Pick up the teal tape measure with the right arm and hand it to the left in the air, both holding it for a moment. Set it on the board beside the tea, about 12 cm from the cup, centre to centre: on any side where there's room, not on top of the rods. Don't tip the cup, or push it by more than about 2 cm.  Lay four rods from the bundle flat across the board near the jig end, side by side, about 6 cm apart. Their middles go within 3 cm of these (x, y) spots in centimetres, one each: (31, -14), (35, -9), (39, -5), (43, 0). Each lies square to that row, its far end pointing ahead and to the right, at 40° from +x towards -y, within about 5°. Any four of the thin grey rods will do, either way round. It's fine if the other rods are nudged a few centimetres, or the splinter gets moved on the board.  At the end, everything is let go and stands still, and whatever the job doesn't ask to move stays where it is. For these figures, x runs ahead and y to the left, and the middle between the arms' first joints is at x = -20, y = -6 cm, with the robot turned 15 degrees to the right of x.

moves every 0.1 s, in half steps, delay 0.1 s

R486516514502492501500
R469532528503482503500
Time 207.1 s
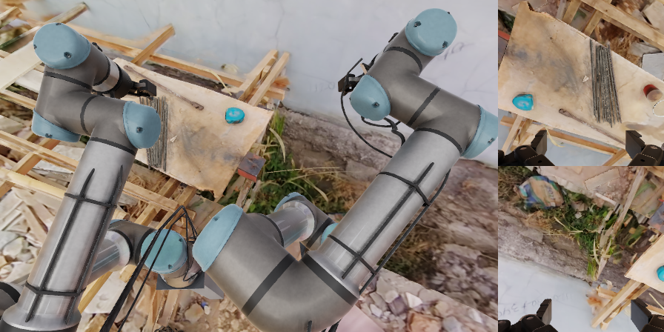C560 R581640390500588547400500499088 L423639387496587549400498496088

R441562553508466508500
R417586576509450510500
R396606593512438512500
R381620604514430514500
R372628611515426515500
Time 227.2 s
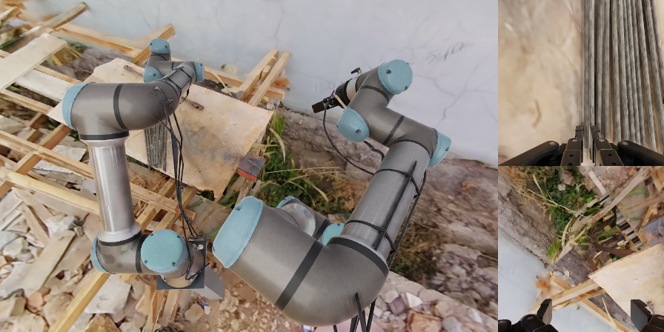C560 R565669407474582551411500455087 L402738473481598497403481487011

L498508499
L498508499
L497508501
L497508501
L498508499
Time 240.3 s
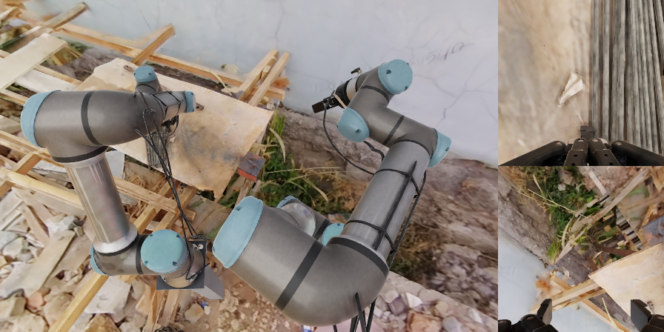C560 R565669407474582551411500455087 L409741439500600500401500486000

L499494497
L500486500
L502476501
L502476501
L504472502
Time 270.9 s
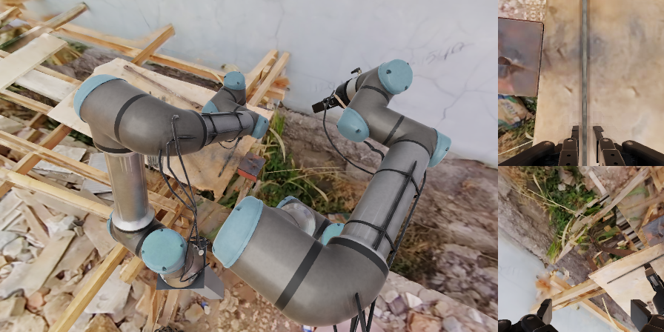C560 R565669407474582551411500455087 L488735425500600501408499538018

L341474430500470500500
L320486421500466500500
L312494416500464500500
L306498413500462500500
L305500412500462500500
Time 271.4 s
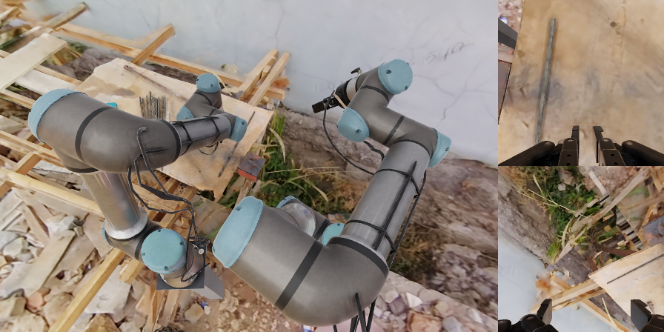C560 R565669407474582551411500455087 L463732414499600501403499523018

L305502411500462500500
L305502411500462500500
L304502410500462500500
L304502410500464500500
L313508414500464500500
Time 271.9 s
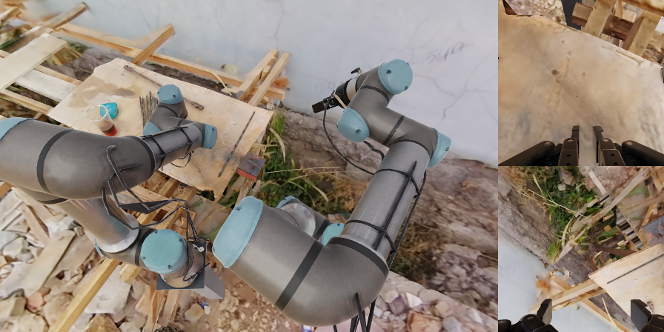C560 R565669407474582551411500455087 L433731401499600501400499503018

L320512417500466500500
L362528436498474499500
L399544452499480497500
L439540470501488498500
L466532482500494500500
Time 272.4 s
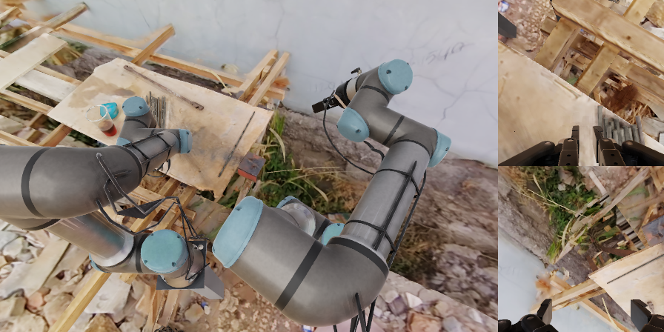C560 R565669407474582551411500455087 L411735392500600501401500488018

L483520489
L492512494
L495508496
L497506497
L499506497
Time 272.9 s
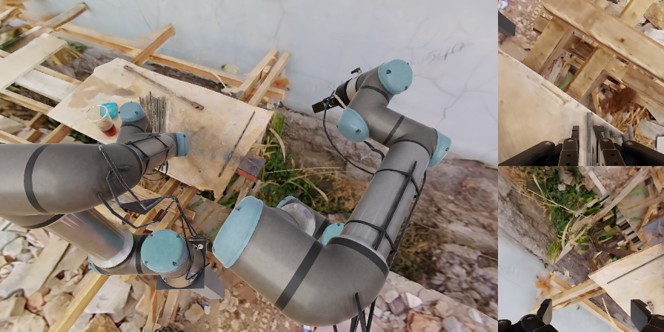C560 R565669407474582551411500455087 L409737391499600501401500487018

hold
hold
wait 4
L501500492
L502502484
L504506476
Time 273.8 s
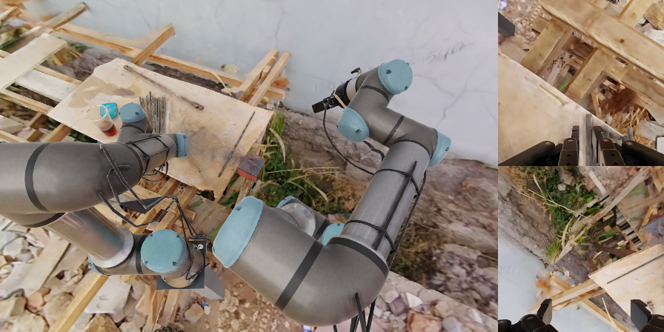C560 R565669407474582551411500455087 L409738390499600500401499487018

L504510474
L503516477
L502520484
L502520490
L502520496
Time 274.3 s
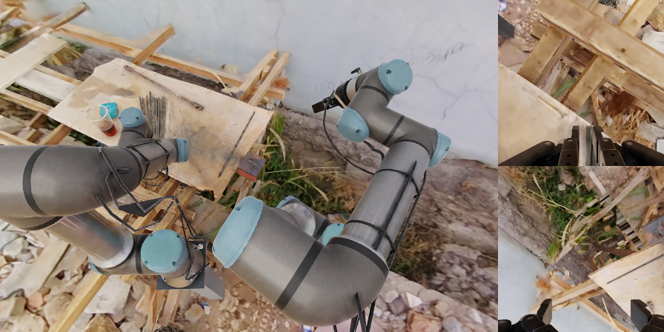C560 R565669407474582551411500455087 L410740387499600501401499487018

L501516498
L500512500
L504506500
L506504500
L514502502
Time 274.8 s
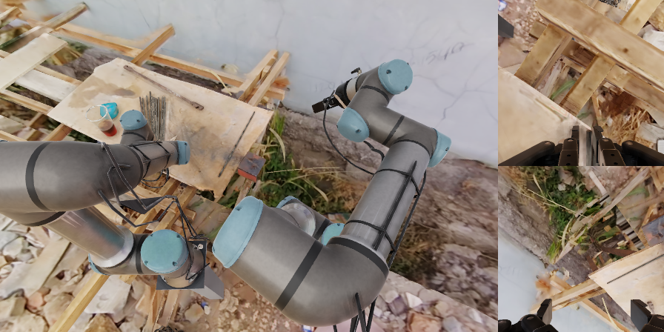C560 R565669407474582551411500455087 L410741386499600501401499487018

L521502502
L529500503
L535500504
L539500505
L542500504
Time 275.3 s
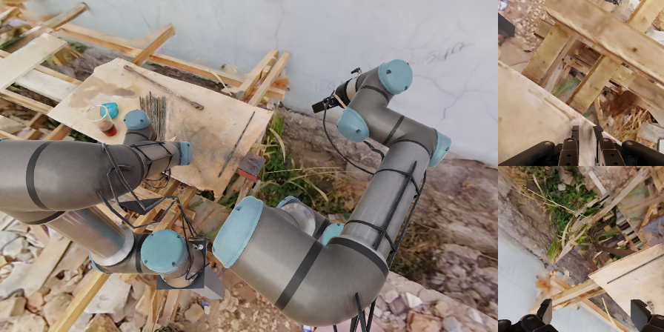C560 R565669407474582551411500455087 L414742387499600501401499487018

L537500505
L531500504
L520500504
L512500503
L504480506
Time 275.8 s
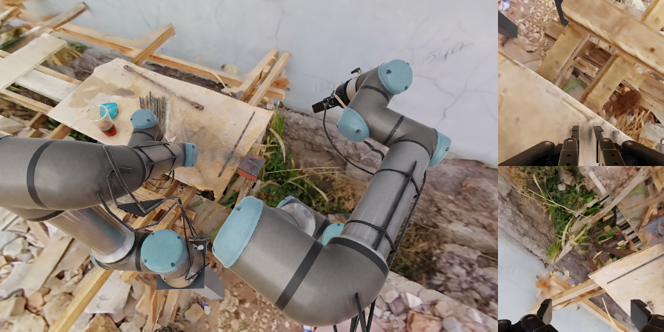C560 R565669407474582551411500455087 L418742388499600501401499487018

L497460512
L487462551501498498500
L478468588501496498500
L471482629501494498500
L464494654500492500500
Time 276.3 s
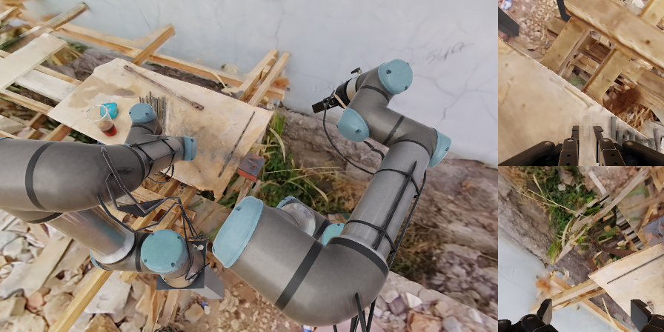C560 R565669407474582551411500455087 L417737394500600501401500486018

L460500670500490500500
L459504678500490500500
L457504677500490500500
L458506675500490500500
L464506650500492500500
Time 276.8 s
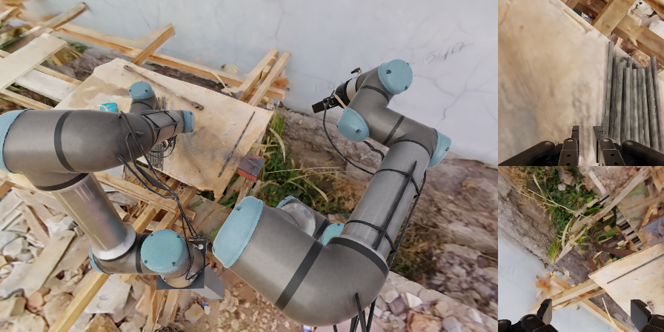C560 R565669407474582551411500455087 L411737420500600501402500481018

L469504626500494500500
L479504587
L487502553
L492502529
L496500514
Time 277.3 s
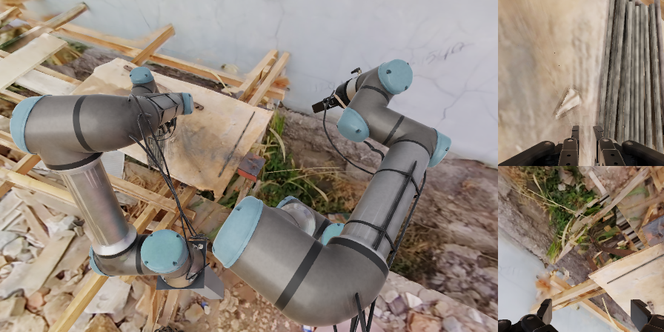C560 R565669407474582551411500455087 L408738435500600501402500479018

L498500506
hold
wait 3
L500500480
L502498460
L504498422500504500500
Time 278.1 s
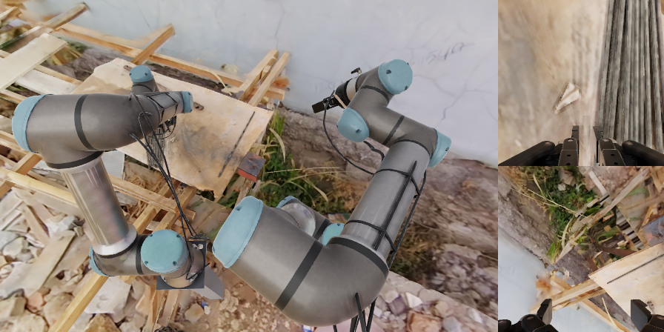C560 R565669407474582551411500455087 L407738435500600500402500479018

L507494390
L509494359500508500500
L509492337500510500500
L511492323500510500500
L511492316500510500500
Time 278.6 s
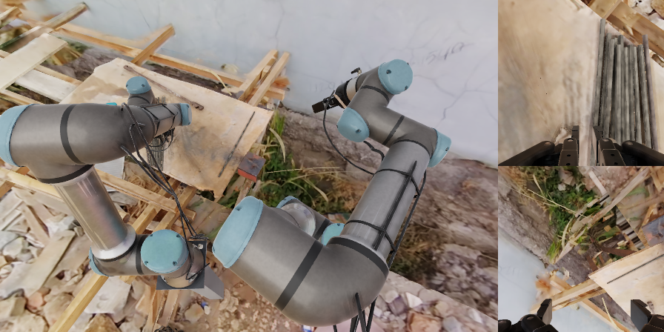C560 R565669407474582551411500455087 L408737416500600500402500482018

L511494323500510500500
L511496332500508500500
L511506364500506500500
L510514394
L507514431
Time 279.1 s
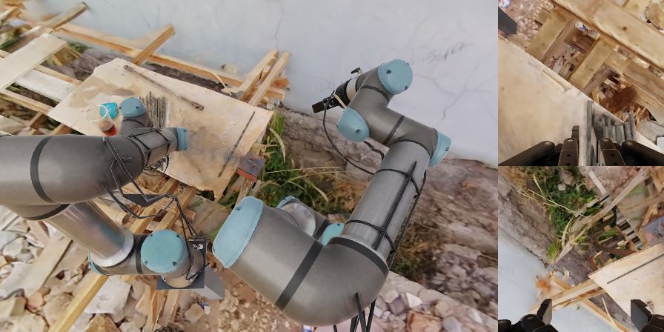C560 R565669407474582551411500455087 L410737391500600500401500486018

L504510458
L503506477
L502502490
L500502494
L501500498
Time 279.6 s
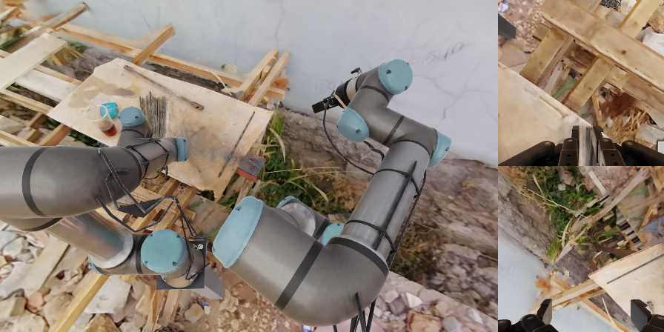C560 R565669407474582551411500455087 L410739386500600500401500486018

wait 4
L500502500
L500504500
L500506500
L500508500
L501510498
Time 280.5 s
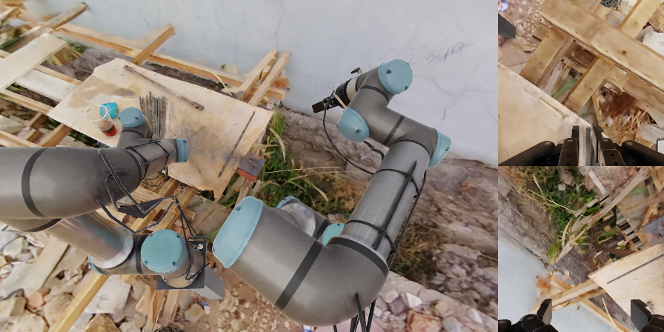C560 R565669407474582551411500455087 L410739386500600500401500486018

L501510498
L501510498
L501510498
L500510500
L500510500
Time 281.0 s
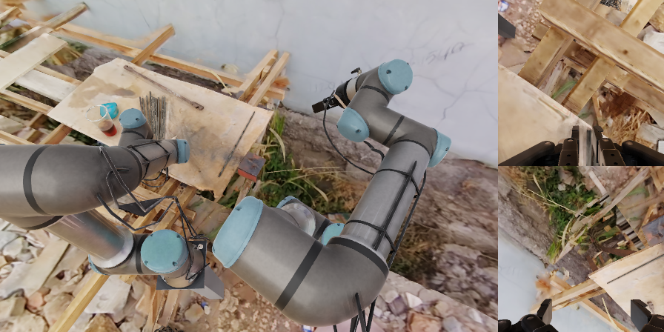C560 R565669407474582551411500455087 L410740386500600500401500487018

L500510500
L500510500
L498508499
L499508497
L499510497
